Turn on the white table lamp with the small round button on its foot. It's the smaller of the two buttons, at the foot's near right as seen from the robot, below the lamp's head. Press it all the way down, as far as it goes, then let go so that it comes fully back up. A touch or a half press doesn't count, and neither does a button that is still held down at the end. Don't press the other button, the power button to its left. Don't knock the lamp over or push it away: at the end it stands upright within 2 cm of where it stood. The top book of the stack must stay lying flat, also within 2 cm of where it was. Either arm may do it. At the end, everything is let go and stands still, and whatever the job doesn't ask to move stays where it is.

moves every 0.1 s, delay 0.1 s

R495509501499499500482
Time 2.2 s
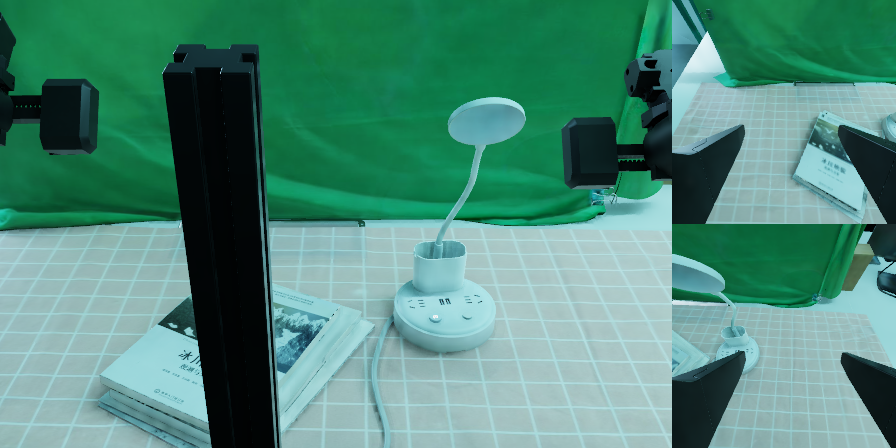C532 R574584414499564577600499502087 L424575410501564577600499500086

R491519502498497500482
R483533504497495500478
R478541506496494499490
R473548507495493499474
R472549508495493499491
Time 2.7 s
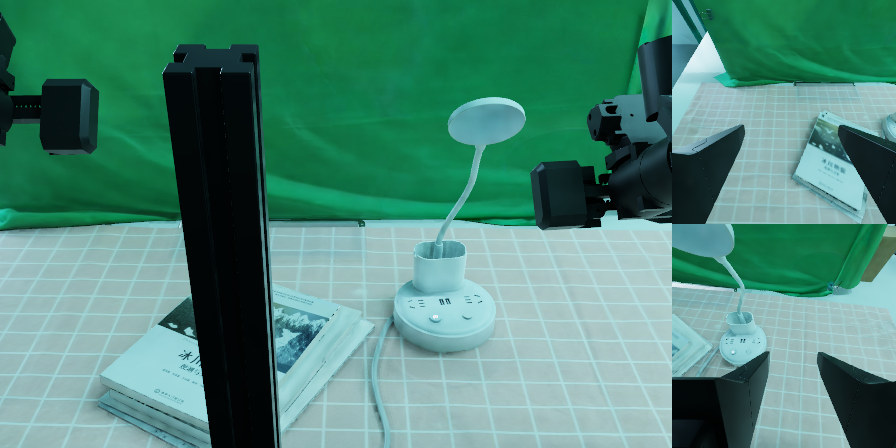C532 R565601416494569572599498511044 L424575410501564577600499500086

R471549510495493500474
R470549512494493500492
R470548514494493499474
R470547516495493499491
R474542517496494500495
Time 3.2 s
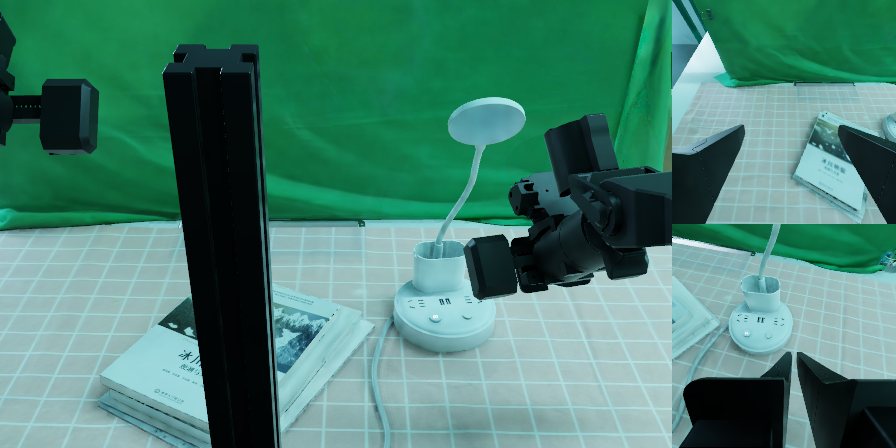C532 R551626421486575564597498523000 L424575410501564577600499500086

R477536517496495500500
R482527514497496500500
R486521512497496500500
R491514509498497500500
R494509507
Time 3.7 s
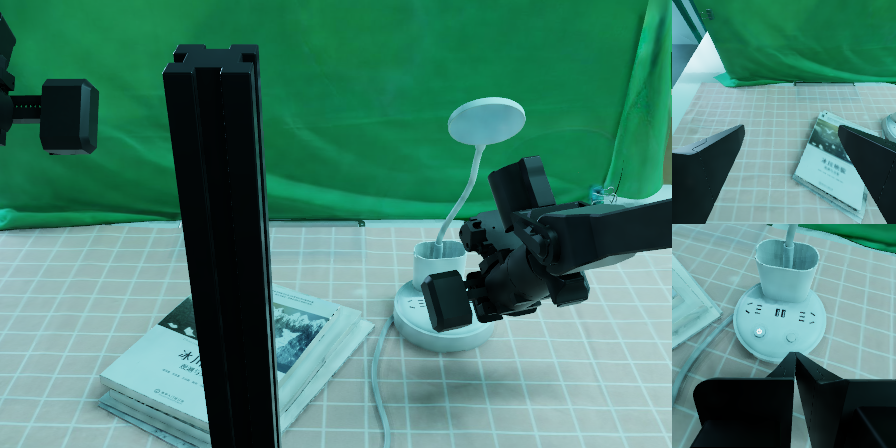C532 R543640427483579558596500529000 L424575410501564577600499500086

R496504503
R498500502
hold
hold
hold
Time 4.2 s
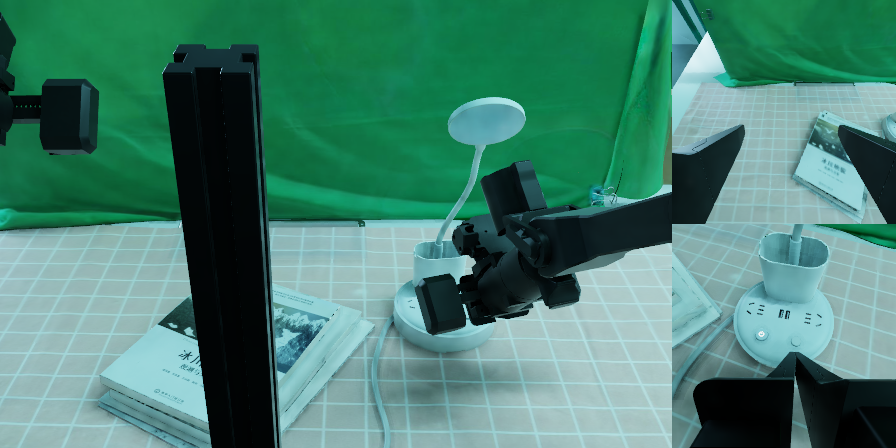C532 R542641428482579558595500530000 L424575410501564577600499500086

hold
R499501506
R499502511
R498503516
R498505518
R498508513
R498509508
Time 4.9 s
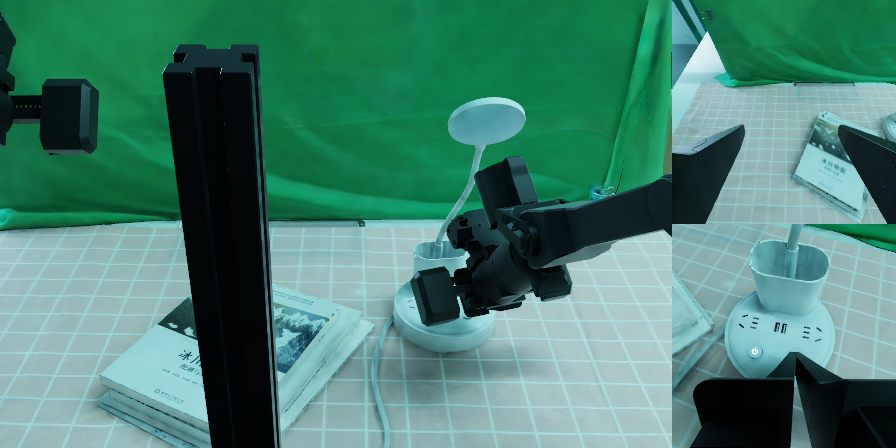C532 R541644435482579558596500529000 L424575410501564577600499500086

R499510503
R500508501
R501509498
R501510497
R500504498
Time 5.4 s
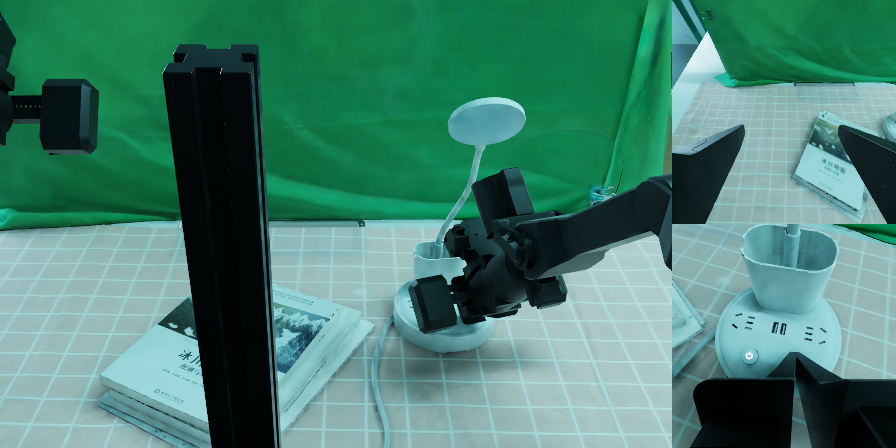C532 R541647436482578560596500529000 L424575410501564577600499500086

R500500499
hold
R501502499
R500502499
hold
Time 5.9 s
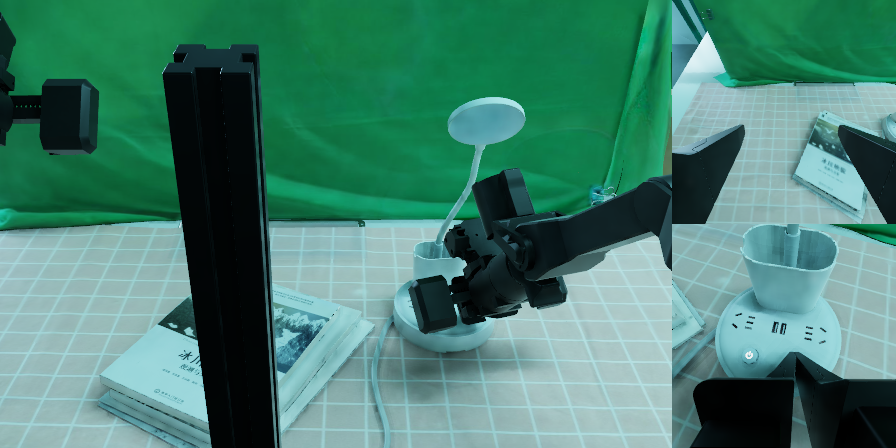C532 R541647436482579559596500529000 L424575410501564577600499500086

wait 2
R500494500
R500487500
R501477496500500500534
R502468494501500500534
R505462483501500500540
R508461475501500500540
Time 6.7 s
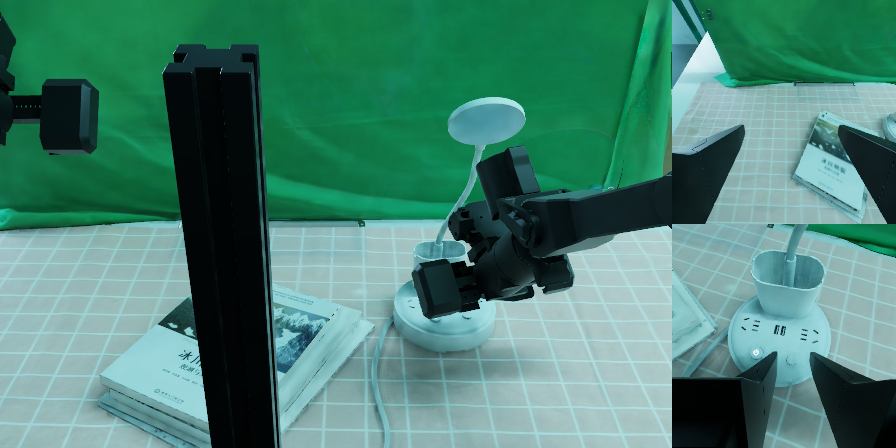C532 R542636432482580558596500530042 L424575410501564577600499500086

R509465471501500500540
R509471472501500500526
R507480480500500500506
R505487488
R502494495
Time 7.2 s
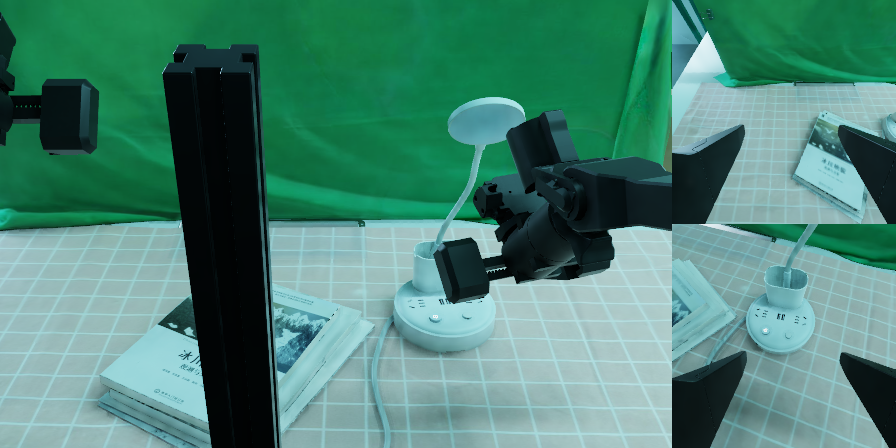C532 R546624421482580558595499530085 L424575410501564577600499500086

R500497499
R500498501
R500498501
R500498501
R500498501
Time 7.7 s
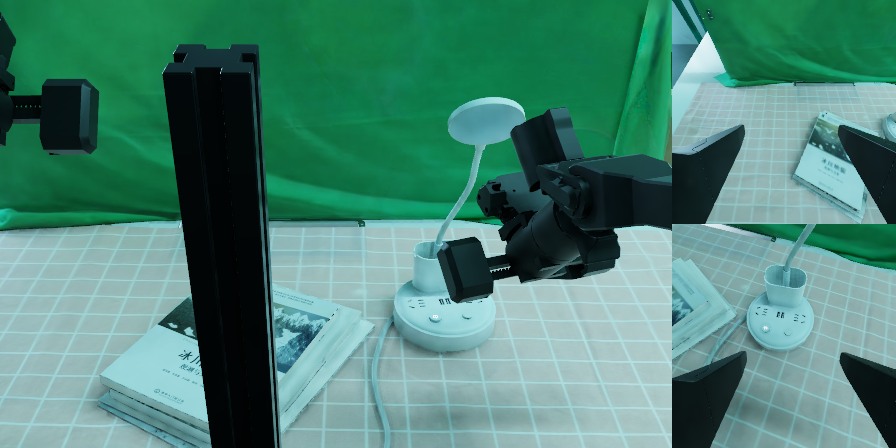C532 R546624420482580558595500530085 L424575410501564577600499500086

R500498501
hold
hold
hold
hold
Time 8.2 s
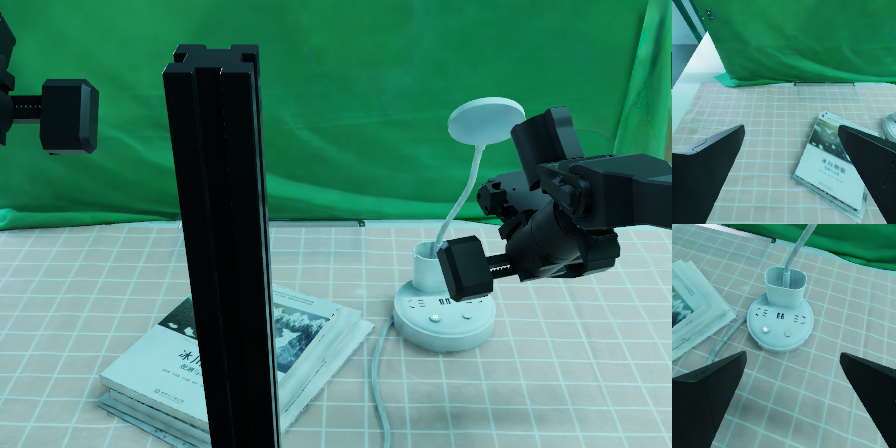C532 R546623420482579558595500530085 L424575410501564577600499500086

hold
hold
hold
hold
hold
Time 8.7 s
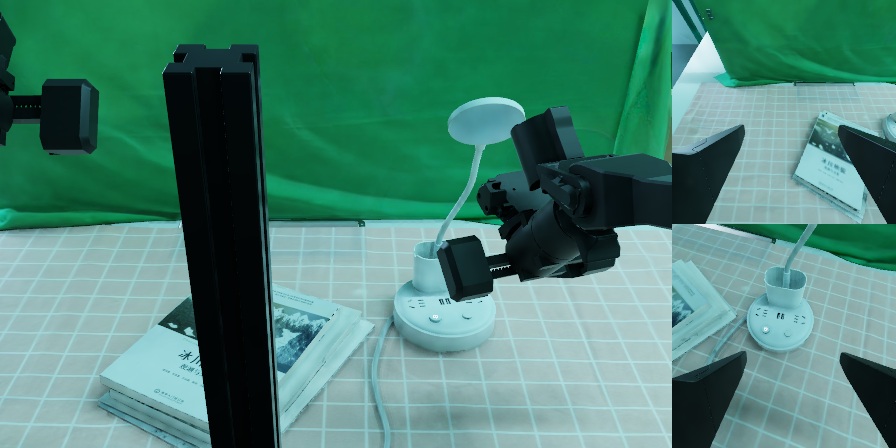C532 R546623420482579558595500530085 L424575410501564577600499500086

done
